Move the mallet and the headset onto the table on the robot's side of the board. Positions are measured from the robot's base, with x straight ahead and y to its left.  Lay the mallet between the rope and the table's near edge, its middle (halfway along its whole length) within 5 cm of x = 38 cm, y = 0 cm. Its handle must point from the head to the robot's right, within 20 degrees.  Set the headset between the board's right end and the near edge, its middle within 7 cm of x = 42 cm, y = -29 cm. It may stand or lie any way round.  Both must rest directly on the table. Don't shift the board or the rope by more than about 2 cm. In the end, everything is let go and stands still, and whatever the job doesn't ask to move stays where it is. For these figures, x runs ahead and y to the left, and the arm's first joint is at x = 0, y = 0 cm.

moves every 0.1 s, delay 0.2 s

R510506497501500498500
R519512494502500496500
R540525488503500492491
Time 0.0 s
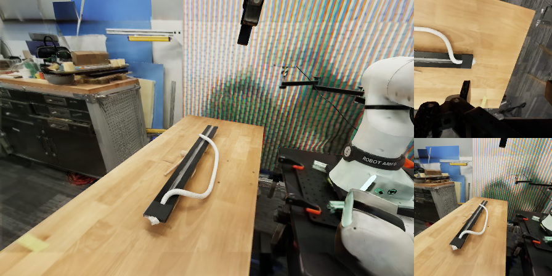C528 R516498335482595476492474404083e649434355

R559534484505500489491
R574540482507500488487
R582542481508500488495
R585543483509501488490
R585544484509501488494
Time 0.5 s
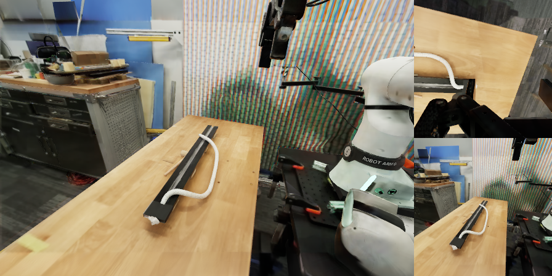C528 R530509329495598479492478403070e653435354

R584544485509500488488
R583545485509500488493
R581544483508500488488
R580544482507500488494
R570538485506500490491
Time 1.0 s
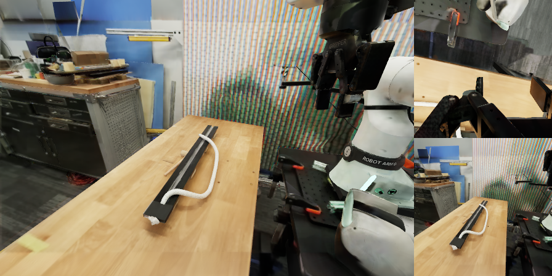C528 R559527321513599490492491401055e666440355

R562533487506500492500
R545523492504501494500
R532515494503501496500
R519506497502502498500
R511501498
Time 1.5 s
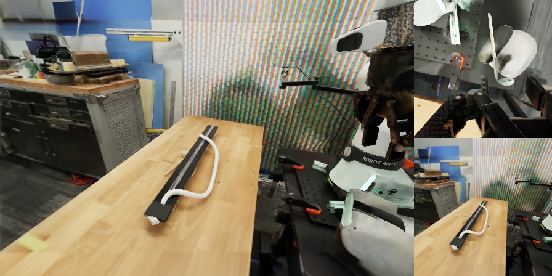C528 R582541316527596498495499400045e673444357

R507498499
R505498499
R505498499
R504498499
R503498500
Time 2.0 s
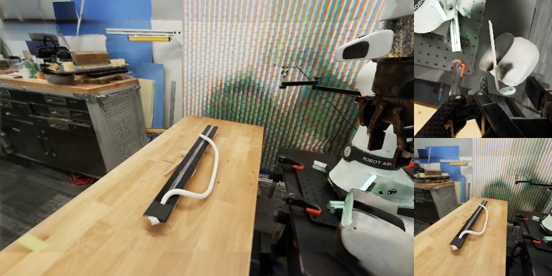C528 R585542315528596499494500400045e674445358

hold
hold
hold
hold
hold
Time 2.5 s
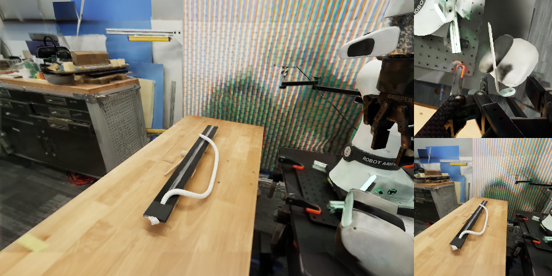C528 R586541315527596499493501400045e676446358

hold
R500513500499498500500
R500525500499497501500
R500545501499494502500
R499560501499491503500
R499561501500491503500
R500555501499491502500
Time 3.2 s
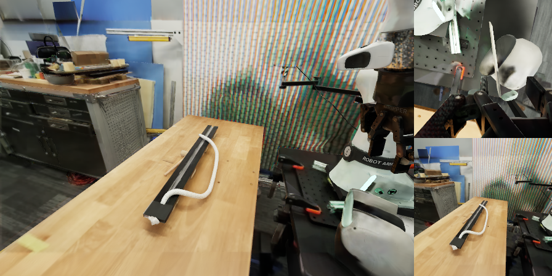C528 R587548315527596499494501400045e676446358

R499543499499493501500
R498533498498495501500
R498527497498496500500e477488491
R499524496498496500500
R498517497499496501500
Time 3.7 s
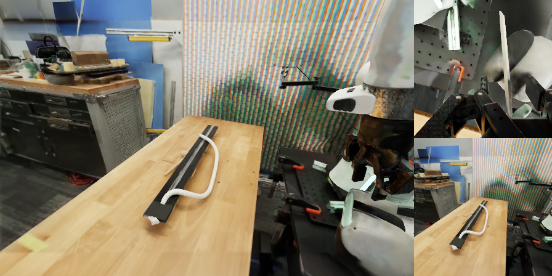C528 R588564317525597501499501400045e670442356

R496511498499497501500
R494507499499497501500
R494505499499497501500
R494504499499497501500
R494504499
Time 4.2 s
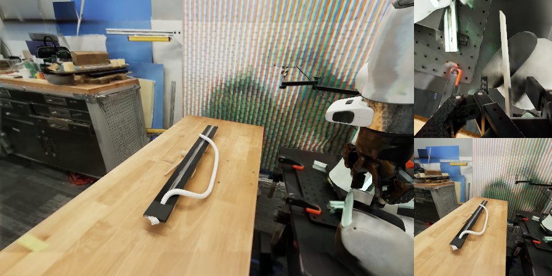C528 R589569316525597501500501400045e666441355

R495503500
R497502500
R498501499
hold
hold
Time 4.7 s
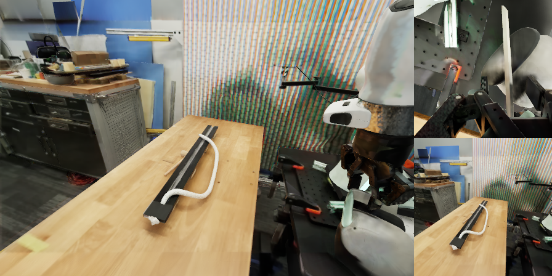C528 R588570316524597501502501400045e665440354

R500498498
R499498498
R500498498
R500499499
hold
hold
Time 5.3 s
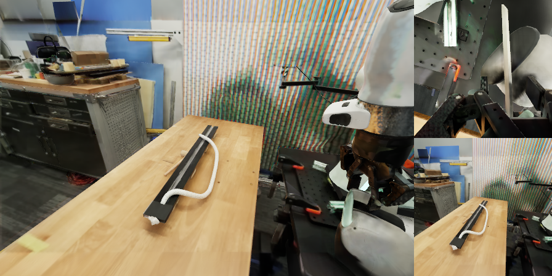C528 R587570316524597501503500400045e664440354

hold
R501499500500501500460
R501499500500501500460
R501499500500501500460
R501499501500501500466
R501499501500500500475
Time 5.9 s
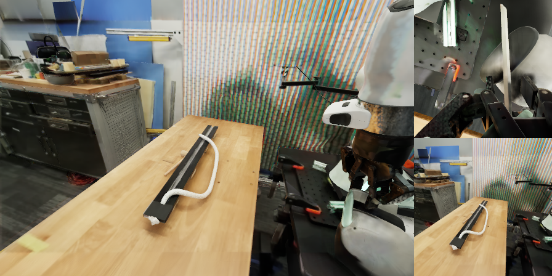C528 R587570316524597501503500400030e664440354

R501499501500500500483
R501499501500500500492
hold
hold
hold
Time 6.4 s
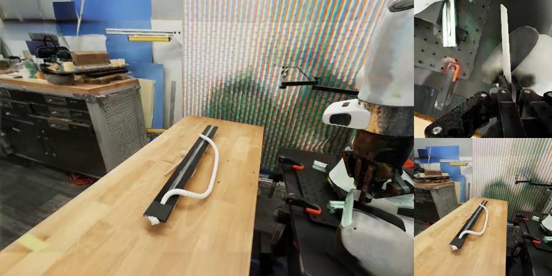C528 R587570316524597501503500400004e665440354

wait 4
R499486500
R498472499
R488456494
R477445488
R472448486
R471457487
R478473492
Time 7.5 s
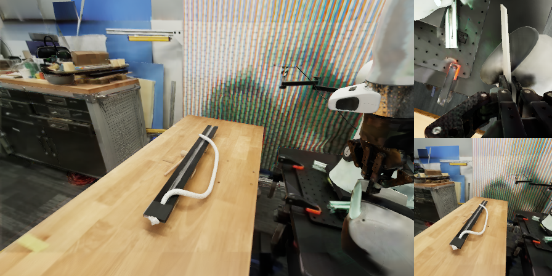C528 R587560314525597500503500400004e670442355

R485485496
R490492498
R492495498
R493496497
R495497497
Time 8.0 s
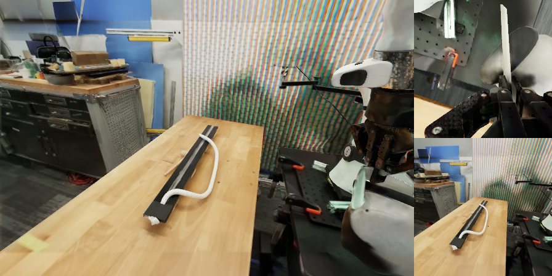C528 R582552312523597501503500400004e670443354

R497499497
hold
hold
hold
hold
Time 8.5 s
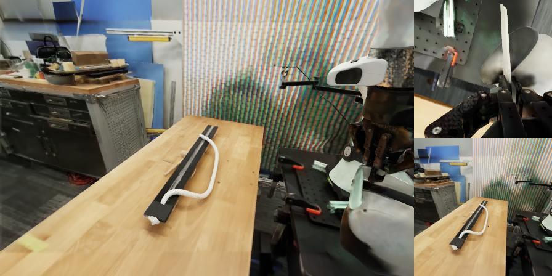C528 R580552311525597501502500400004e667441354

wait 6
R488498511
R474496521
R455494539
R439493552
R434495563498499498496
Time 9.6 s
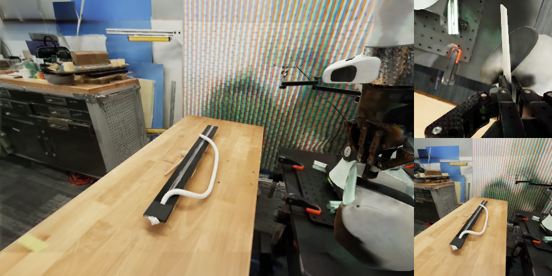C528 R577551315523597502502502400004e665440353

R433498568497499497496
R440503572497498497496
R446506575496498498496
R457509580497497498496
R465511583497497499496
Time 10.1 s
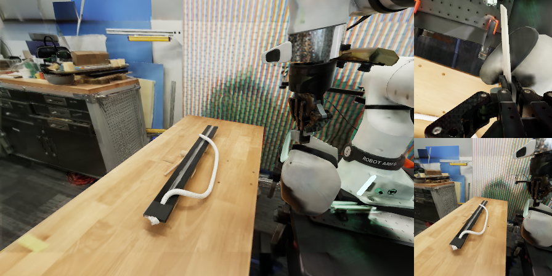C528 R557547341523597503500503400004e653436349

R476512586497497499496
R483514588497497499496
R489515589498496499496
R493517590498496500496
R494517590498496500496
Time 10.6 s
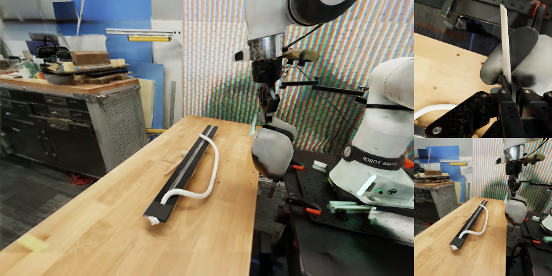C528 R549548374524597502499502400004e640433352

R495518590498496500496
R495518591498496500496
R494519592498496500496
R494520593498496500496
R494521594498496500496
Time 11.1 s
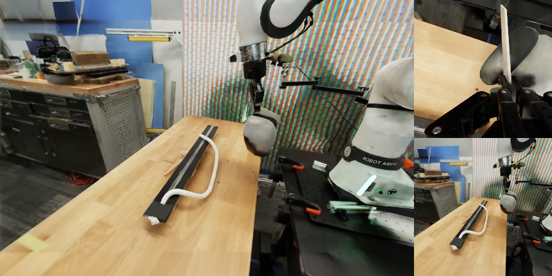C528 R550551408524597501499502400004e629432360

R493521595498496499496
R493522596498496499496
R492522592499495499496
R492522589499495499496
R491529575499495499496
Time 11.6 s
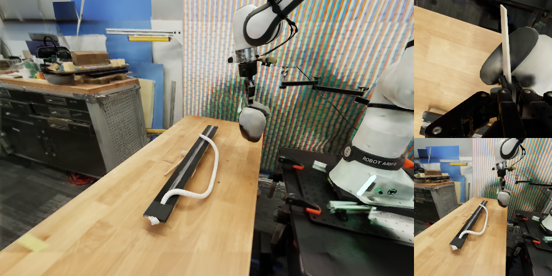C528 R552554442524597500498501400004e616434372

R491536563499495499496
R490549541499495500496
R489560523499496500496
R489558510498496500496
R491551503498496501496
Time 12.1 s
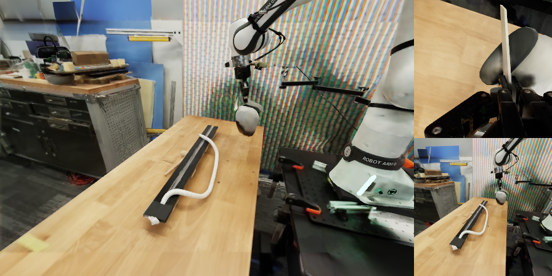C528 R552562466525597501499502400004e604440385

R491541501498496501496
R492533500499497502496
R492523500499497502496
R493517499499497502496
R493513498499498502496
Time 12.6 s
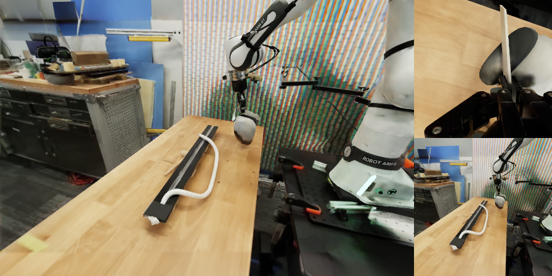C528 R552575468526596501500501400004e598445391

R493511498499498502496
R494511498498498502496
R494512498498498502496
R494511497498498502517
R495509498499498501517
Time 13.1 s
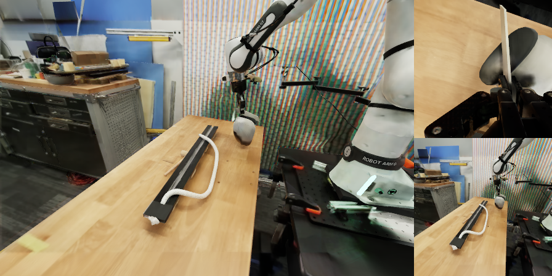C528 R551576468526597501500501400004e597445392

R497505498499498501516
R499504498499499501507
R500505498
R501505499
R502504499
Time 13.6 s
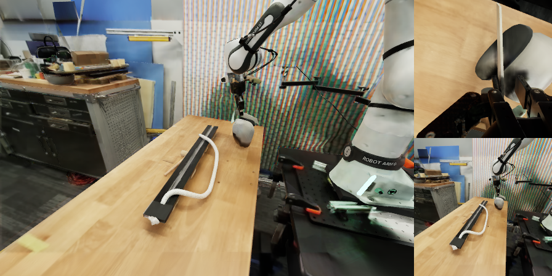C528 R549578468524597500503500400021e596446392

R502503499
hold
hold
hold
hold
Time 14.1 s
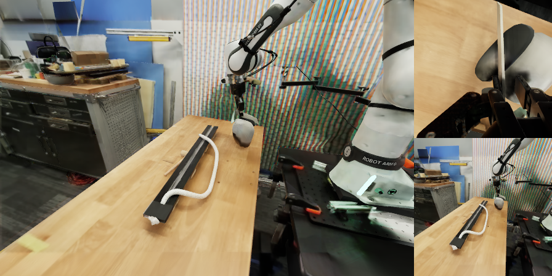C528 R550579468524597500502499400020e596446393

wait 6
R500498500
R500498500
R500498500
R500498500
R500498500
R500498500
hold
hold
hold
R500486499
R498472499
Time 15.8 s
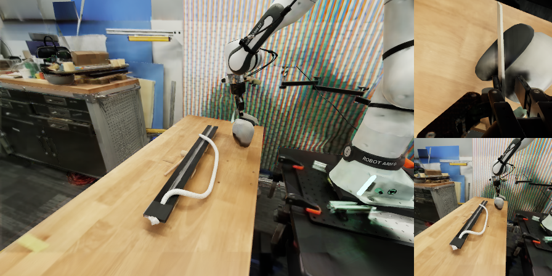C528 R549579468524597500502500400020e596446392

R493457496500501499508
R489447493500502499508
R475455485499504500507
R464467478499507501500
R447484467499512502500
R435495460500515503500
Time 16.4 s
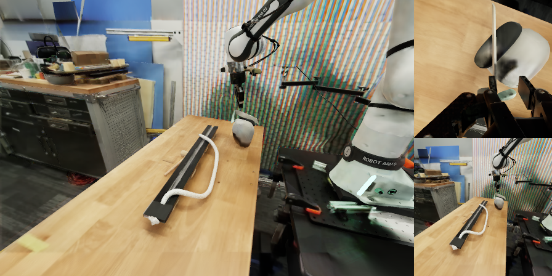C528 R545565466521598501501500400029e600442388

R427505456500517503500
R423512455500518503500
R423523459500519503505
R422533462501519504505
R423544466502519504508
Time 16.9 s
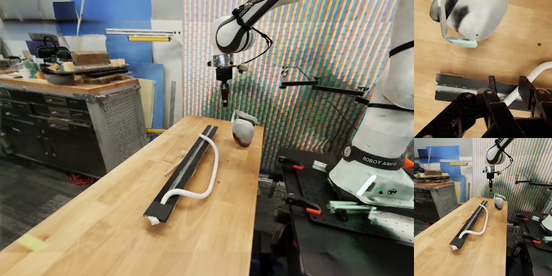C528 R522562449514599498485500401030e597442384

R424551468503519505505
R425555468503519505508
R425557468503519505505
R430553470503517504506
R435550473503516503500
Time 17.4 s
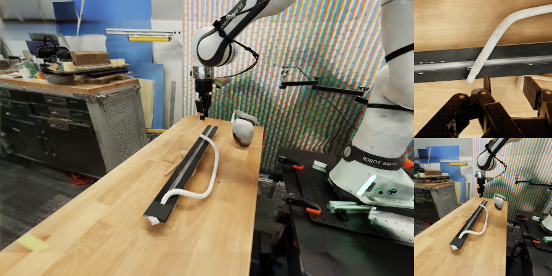C528 R497575433505600497465499406042e584449384

R448540481502513502500
R458532488502510502500
R472522497501507501500
R482515502501505500500
R488510504501503499500
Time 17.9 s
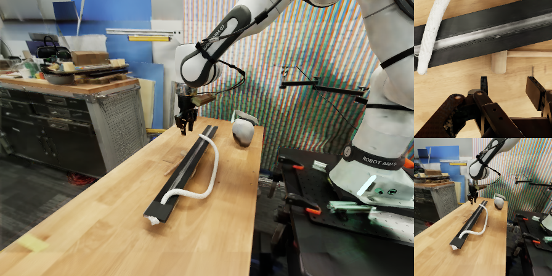C528 R480588422500600499451499413046e573459383

R491509503
R492509503
R494510502
R495510502
R497507501
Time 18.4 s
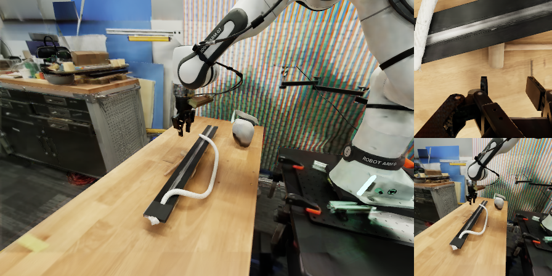C528 R477589423499600499449499414046e571461383

R498504501
hold
R502497500
R503496500
R503497500
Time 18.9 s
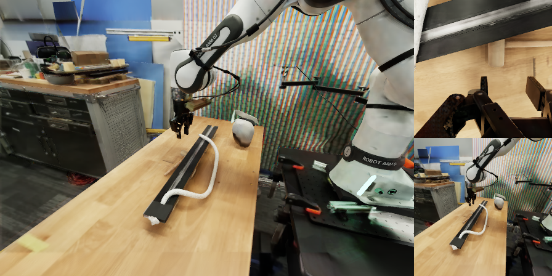C528 R475592423500600500448500414046e569464383

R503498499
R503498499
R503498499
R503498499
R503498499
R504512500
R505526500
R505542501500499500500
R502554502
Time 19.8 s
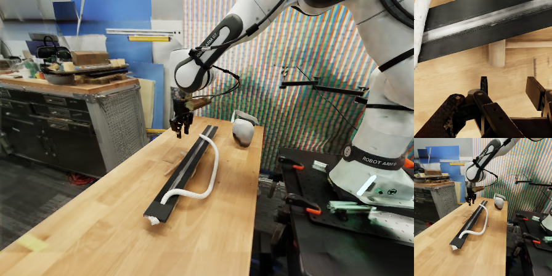C528 R476592423501600500448501414046e568465383

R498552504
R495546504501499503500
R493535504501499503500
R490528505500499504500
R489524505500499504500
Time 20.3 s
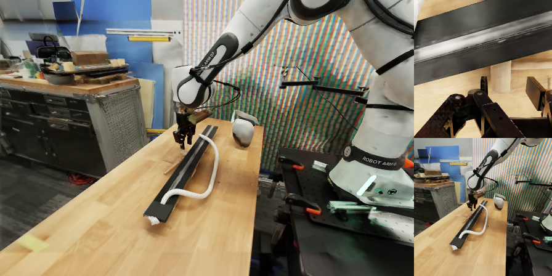C528 R479607422503600500448502414046e565470385

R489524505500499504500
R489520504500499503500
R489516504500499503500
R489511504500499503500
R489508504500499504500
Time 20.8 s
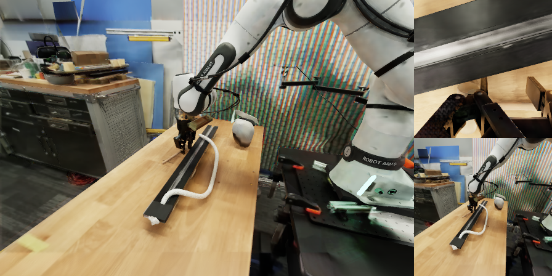C528 R479613423503600500448502414046e562474385

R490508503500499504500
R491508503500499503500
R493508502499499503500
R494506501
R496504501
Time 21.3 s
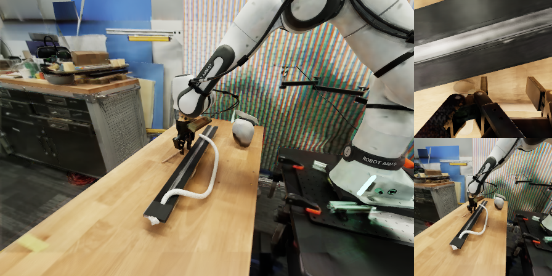C528 R478614423502600501448502414046e562475386

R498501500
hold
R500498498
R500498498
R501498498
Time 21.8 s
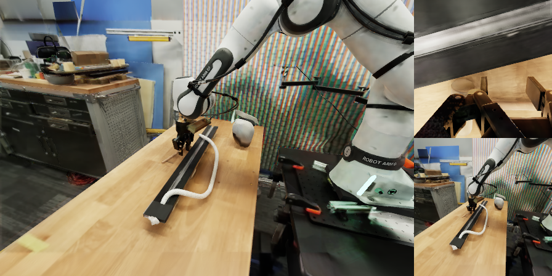C528 R476616424500600500449500414046e561477387

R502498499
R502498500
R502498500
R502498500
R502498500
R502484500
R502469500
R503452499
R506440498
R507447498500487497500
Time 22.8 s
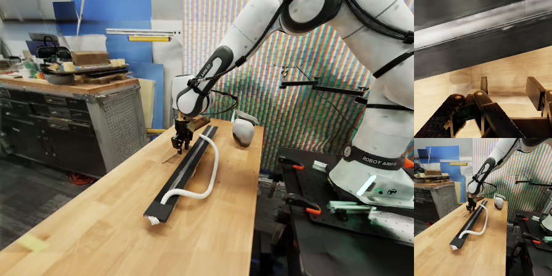C528 R475612424498600500449499414046e562475387

R508458498500475497500
R507474499501462497500
R505487501501454497500
R503495503501450497492
R500498504501448497492
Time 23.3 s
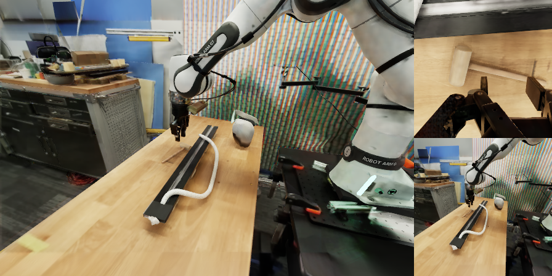C528 R472596424498600500472499404046e567467386

R496499506501447497491
R493501507502446498500
R490505507502446498494
R489509508501446498500
R489515507501452498495
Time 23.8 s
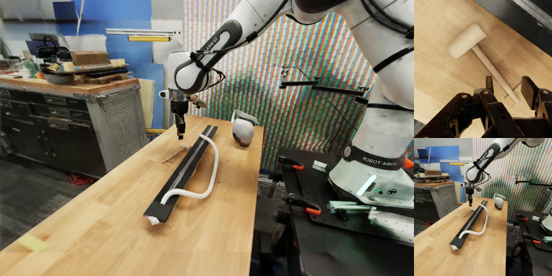C528 R472594424498600499537500407035e569468390

R490519508501457498500
R492533507501471498500
R495544506501483498500
R496545505501492498500
R494542505501496499500
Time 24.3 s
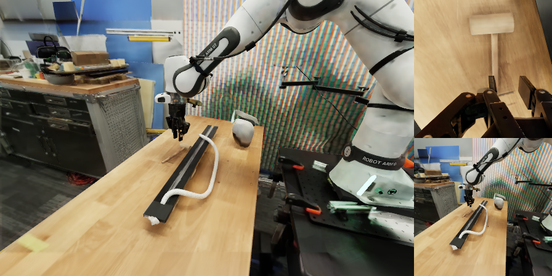C528 R470598425499600499579500439029e567473394

R492535506502497500500
R492529506502498501500
R492525506503498501500
R493524506503499501500
R493518506503499501500
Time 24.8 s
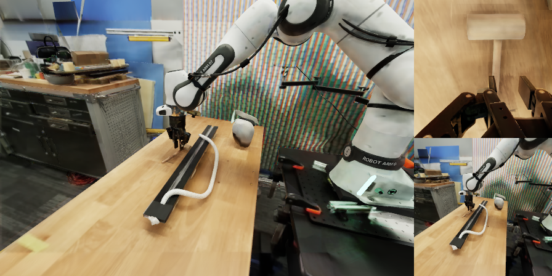C528 R470611425501600498582498442029e564481397

R494513506503499501500
R494509506503499500500
R495506506503499500500
R495505506503499500500
R496506506503499500500
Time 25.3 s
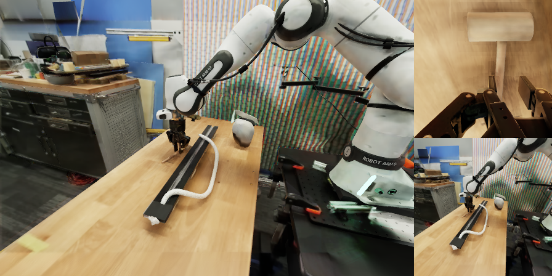C528 R469615425500600497582498442029e563484397

R497506504
R497505503
R498503502
R499501502
hold
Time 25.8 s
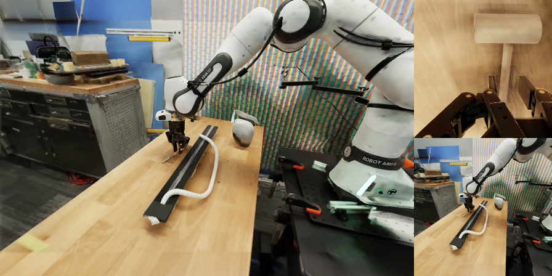C528 R469616426500600499583499444029e562485397

hold
hold
hold
hold
hold
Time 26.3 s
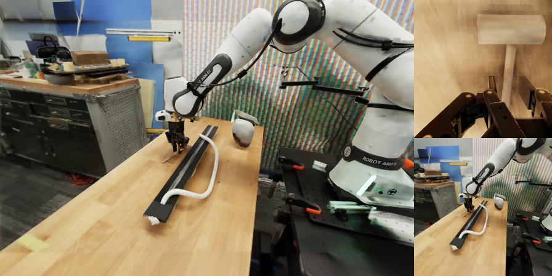C528 R468617427500600500582500443029e562486397

hold
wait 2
R501499499500500500470
R501499499500500500470
R501499499500500500473
R501499499500500500482
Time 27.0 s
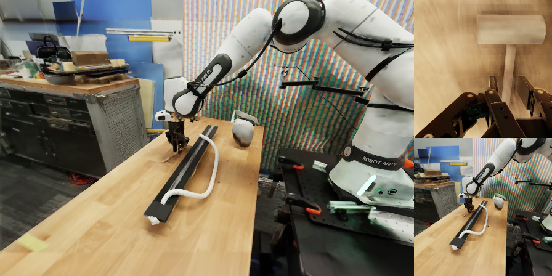C528 R468617427500600500582500443022e562486397

R501499499500500500490
R501499499500500500490
R501499499500500500491
R502499499
R502499499
R502499500
R502499500
R502485500
R502471500
R501452500
R503437499
